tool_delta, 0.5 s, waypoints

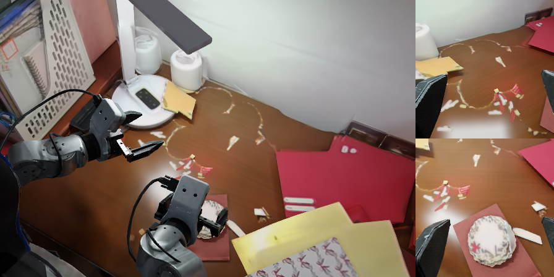R -9 643 310, 37 54 76, 90 0 -44, 82. L -119 603 449, 80 27 54, 56 -1 -83, 81. Camera 759, 0 82 58, 100 0 0

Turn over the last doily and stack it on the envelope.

R502500499500501500501 L501500499500500500501
